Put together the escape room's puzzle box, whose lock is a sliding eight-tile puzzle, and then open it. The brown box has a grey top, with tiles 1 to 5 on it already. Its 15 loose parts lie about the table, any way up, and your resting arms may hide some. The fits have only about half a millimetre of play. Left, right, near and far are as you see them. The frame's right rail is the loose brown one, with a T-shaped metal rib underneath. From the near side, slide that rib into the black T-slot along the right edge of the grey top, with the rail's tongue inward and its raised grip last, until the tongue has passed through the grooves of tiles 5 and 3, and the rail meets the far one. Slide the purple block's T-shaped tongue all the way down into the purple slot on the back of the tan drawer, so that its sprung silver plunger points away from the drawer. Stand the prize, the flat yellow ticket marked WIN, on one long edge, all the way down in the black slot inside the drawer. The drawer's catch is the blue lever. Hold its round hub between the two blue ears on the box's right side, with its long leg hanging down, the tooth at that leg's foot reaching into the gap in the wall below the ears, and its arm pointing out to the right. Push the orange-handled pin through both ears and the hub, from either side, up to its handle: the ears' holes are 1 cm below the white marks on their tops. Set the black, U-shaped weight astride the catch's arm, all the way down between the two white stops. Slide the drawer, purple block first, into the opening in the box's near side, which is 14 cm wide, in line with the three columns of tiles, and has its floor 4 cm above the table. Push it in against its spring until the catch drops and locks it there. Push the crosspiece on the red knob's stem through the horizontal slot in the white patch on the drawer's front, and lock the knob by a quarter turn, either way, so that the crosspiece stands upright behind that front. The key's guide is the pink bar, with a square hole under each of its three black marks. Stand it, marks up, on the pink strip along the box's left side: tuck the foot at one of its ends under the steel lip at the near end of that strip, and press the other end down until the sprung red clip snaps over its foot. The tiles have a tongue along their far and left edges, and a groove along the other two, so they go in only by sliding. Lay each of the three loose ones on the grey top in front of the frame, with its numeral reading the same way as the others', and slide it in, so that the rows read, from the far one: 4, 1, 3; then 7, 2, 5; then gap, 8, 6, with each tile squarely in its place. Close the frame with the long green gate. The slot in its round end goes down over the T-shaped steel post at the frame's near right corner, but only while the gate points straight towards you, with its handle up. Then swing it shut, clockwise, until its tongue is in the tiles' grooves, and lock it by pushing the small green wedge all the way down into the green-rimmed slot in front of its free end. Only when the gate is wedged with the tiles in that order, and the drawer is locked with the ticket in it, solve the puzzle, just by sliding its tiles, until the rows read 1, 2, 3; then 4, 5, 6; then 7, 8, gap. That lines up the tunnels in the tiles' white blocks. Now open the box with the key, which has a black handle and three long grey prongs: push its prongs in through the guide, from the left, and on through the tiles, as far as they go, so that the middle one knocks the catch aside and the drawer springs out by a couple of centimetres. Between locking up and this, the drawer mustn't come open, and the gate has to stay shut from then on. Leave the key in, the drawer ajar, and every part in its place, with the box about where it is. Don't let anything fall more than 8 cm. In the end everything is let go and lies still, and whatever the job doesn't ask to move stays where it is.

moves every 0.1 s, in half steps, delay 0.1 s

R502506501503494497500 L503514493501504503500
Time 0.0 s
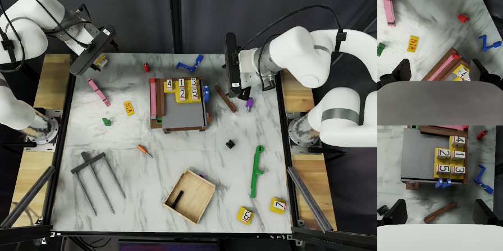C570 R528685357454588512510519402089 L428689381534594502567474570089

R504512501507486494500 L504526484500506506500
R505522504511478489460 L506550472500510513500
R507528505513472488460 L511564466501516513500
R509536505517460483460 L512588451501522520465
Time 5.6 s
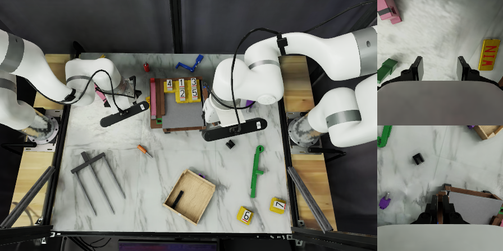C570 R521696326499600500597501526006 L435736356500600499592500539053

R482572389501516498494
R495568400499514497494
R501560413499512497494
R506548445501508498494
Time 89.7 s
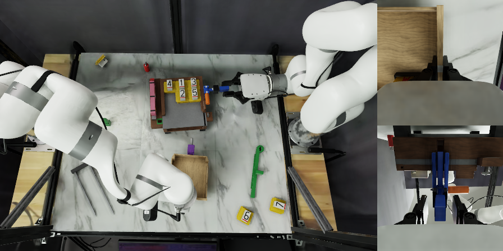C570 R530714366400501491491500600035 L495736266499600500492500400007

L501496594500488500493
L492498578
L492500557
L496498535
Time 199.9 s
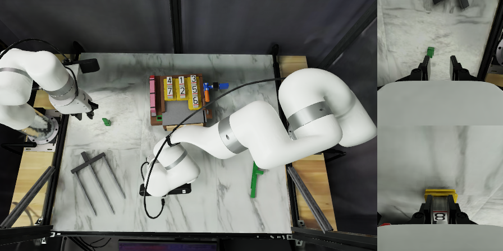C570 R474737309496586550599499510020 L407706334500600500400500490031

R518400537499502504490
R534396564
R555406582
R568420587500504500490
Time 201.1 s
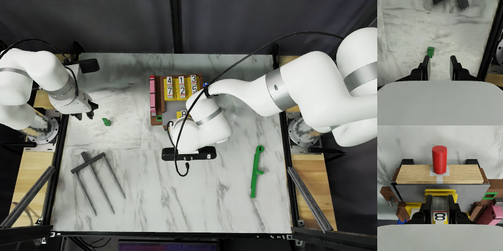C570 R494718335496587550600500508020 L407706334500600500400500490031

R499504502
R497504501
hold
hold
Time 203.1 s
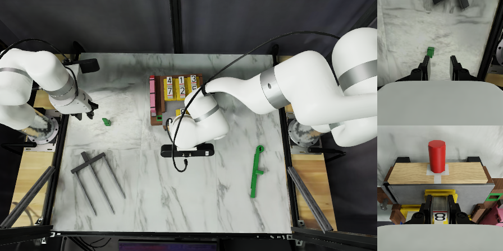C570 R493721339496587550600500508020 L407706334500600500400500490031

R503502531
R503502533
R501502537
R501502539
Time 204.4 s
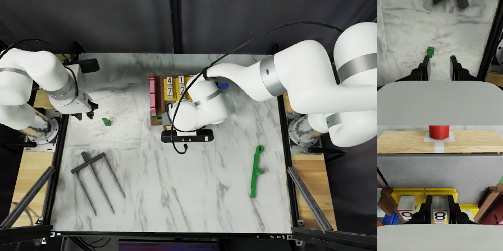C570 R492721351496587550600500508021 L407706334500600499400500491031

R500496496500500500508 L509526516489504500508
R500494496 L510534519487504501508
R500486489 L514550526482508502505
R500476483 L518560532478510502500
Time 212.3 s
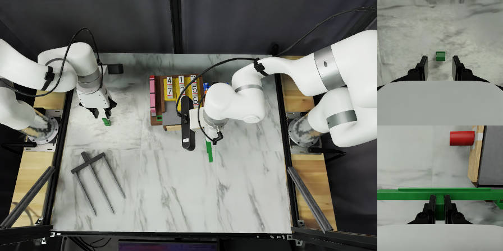C570 R518716320501600496508496400012 L414728343499597475400500503038

R499502497
R503502499
R504504500
R502508501
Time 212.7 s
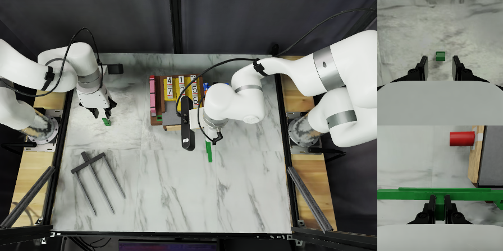C570 R518717320500600496508496400012 L414728343499597475400500503038

R499512502
R500514504
R501516503
R499516502
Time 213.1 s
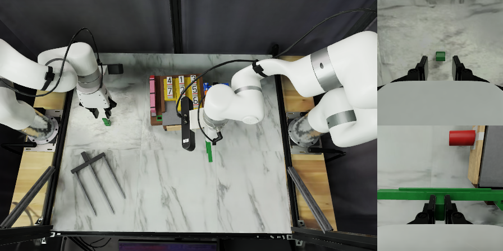C570 R518719321500600496508496400012 L414728343499597475400500503038

R499514502
R500506500
hold
hold
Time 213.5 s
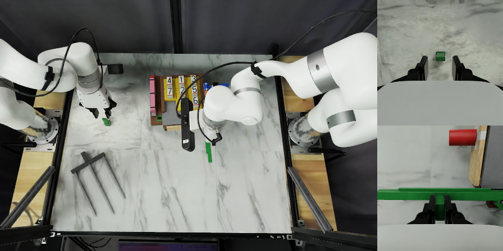C570 R518721321500600496508496400012 L414728343499597475400500503038

hold
R500502500500500500507
R498504499
R494504500500506500500
R489500500500512500500
R485500501500516500500
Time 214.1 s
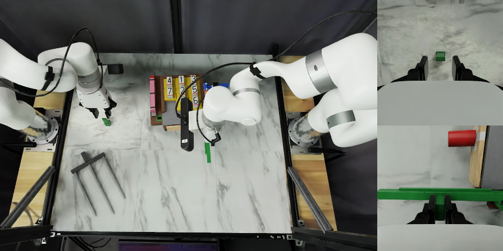C570 R517721321500600496505496400012 L414728343499597475400500503038

R481500499500520500500
R480500501500520500500
R480500501500520500500
R489500502500510500500
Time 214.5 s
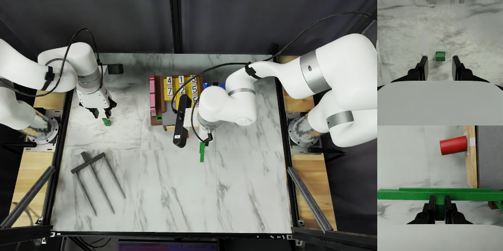C570 R514721321500600496490496401012 L414728343499597475400500503038

hold
hold
hold
R491498501500510500508
R484498503500520500500
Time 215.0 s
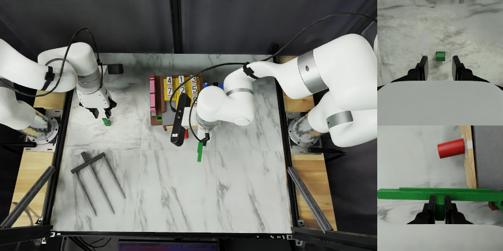C570 R512721321500600496486496401012 L414728343499597475400500503038

R472500507500532500500
R464500510500542500500
R458500516500546500500
R456500520501550498500
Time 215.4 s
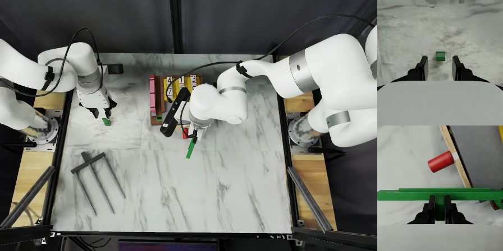C570 R506721323498600496459496409012 L414728343499597475400500503038

R458500527503552499500
R459502530503552499500
R464502534501552498500
R465502536501552498500
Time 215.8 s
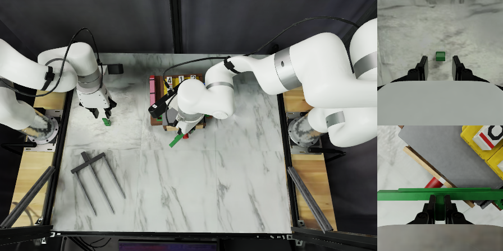C570 R498721328499600498427498432012 L414728343499597475400500503038

R470500540503552499500
R474500541503552499500
R480500542500550500500
R485500541499548502500
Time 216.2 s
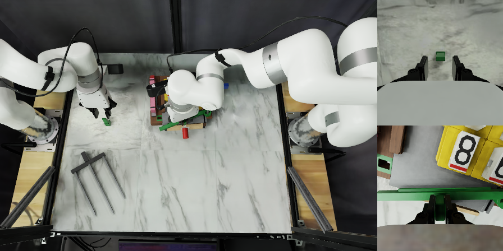C570 R493722337499600500406499467012 L414728343499597475400500503038

R490500533500536500500
R493500523500524500500
R496498518500516500500
R498498512500512500500
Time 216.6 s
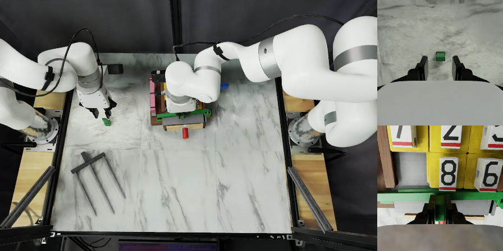C570 R491722342499600500401499489012 L414728343499597475400500503038

R498498506500506500500
hold
hold
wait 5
R497500501500500500514 L500518496
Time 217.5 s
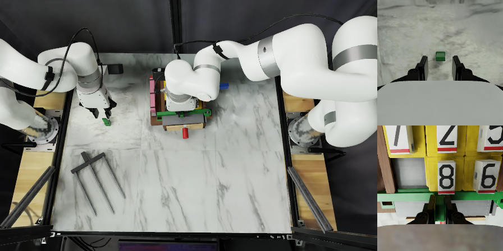C570 R491722343500600500400500494012 L414728343499597475400500503038

R498500499500500500512 L498534493
R501500498500500500508 L493542489
L494542487
L495532490
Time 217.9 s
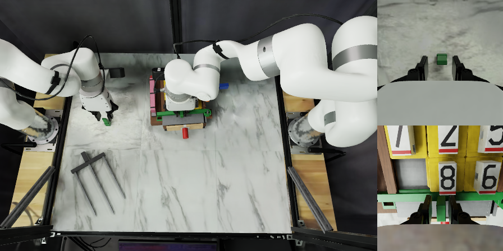C570 R491722344500600500400499494023 L414734342500597475400501502038

L495524492
L498512495500500500461
L497508497499500502461
L498502499500500500472
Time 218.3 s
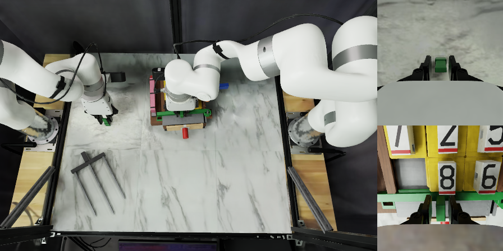C570 R491722344500600500400500494023 L414738341499597475400500502021

L498502499500500500485
L498502499500500500484
L498502499500500500484
hold
R500482500 L498486499
R500466500 L500470500
R489444500491510501500 L515446501507502492490
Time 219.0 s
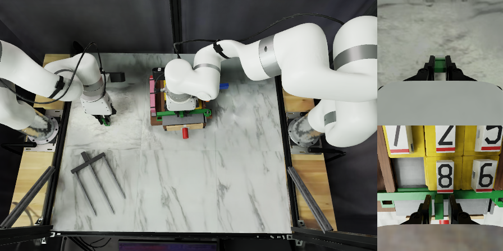C570 R491720343500600500400500494023 L413737340499597474400499502016

R485434499481520499500 L524434498514506486490
R473428503470534501512 L541424492527512474490
R468430501461542502512 L554422488539516465490
R464432504459546502508 L557418485542518462490
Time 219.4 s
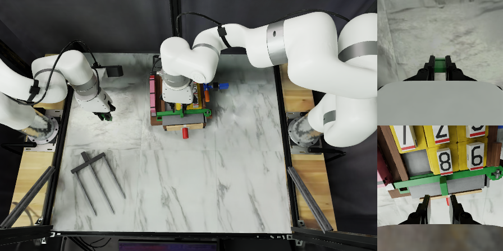C570 R489709342500599485400501510027 L418725340507599486401508507016

R465434502457546501500 L557420485544518463490
R465432502457544501500 L558420483540518462490
R467430503457544501500 L557420479537518463490
R465426502457544501500 L553422477534516466490
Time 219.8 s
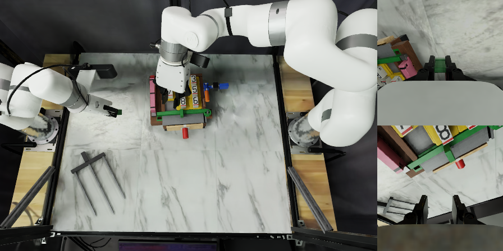C570 R481693340487587452411512545035 L432706338537591518409532527016

R467426503457544501500 L552422475532516465490
R466426505457544501500 L550424474530516466490
R467428507455544500500 L548426473529516468490
R472436507460538500500 L548428475529516468490
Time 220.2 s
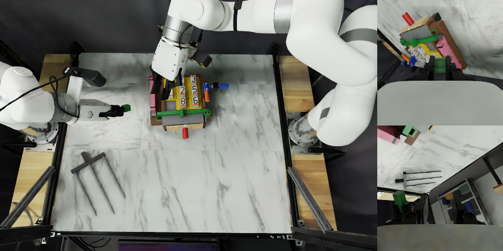C570 R473676340467566433430530565035 L442691333561572533423544547016

R477444504464534499500 L545430476529516468490
R478470492477524500500 L540440479525512473490
R479496482487514500500 L534448483522510476490
R483508477494506498500 L526460486517508483490
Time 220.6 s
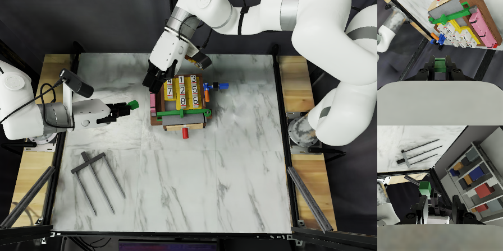C570 R468667339451551429445546570035 L452677329578549539439548563016

R490512481 L519472490512506490490
R495508490 L514480492507504492490
R499504497 L510486495507502494490
L505492498
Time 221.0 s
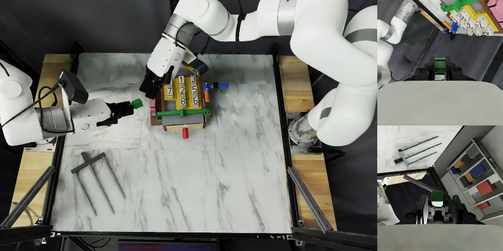C570 R466668336451550429447547570035 L455671328583539539445547569016

hold
hold
hold
R489508489
R481516478500496500500
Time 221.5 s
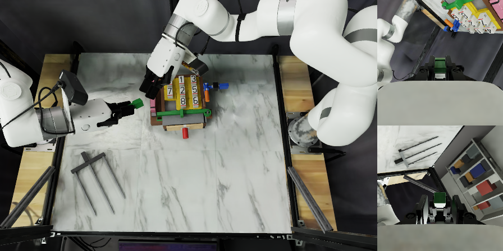C570 R465669336450550429447547570035 L456671327584538540446546570016

R481522470
R481520471
R487516478
R491512484
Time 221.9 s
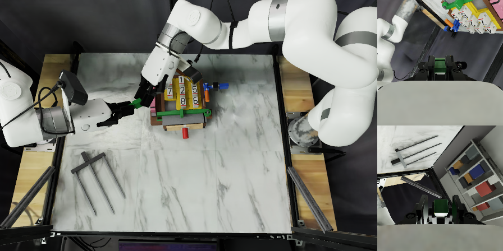C570 R461673331452550428446547570035 L456671327584538540446547570016

R495506492500500500465
R498502495500500500465
R498500499500500500476
R498500499500500500481
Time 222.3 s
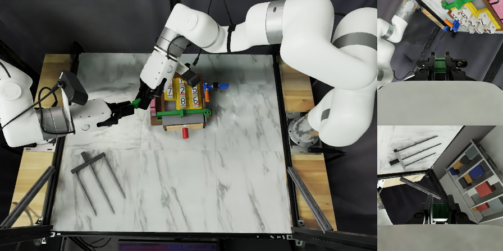C570 R461674329452550428446547569020 L456671327584538540446546570016

R498500499500500500481
R500500500500500500481
L498498499500500500514
L498498499500500500512
L496498499500500500510
L494500498
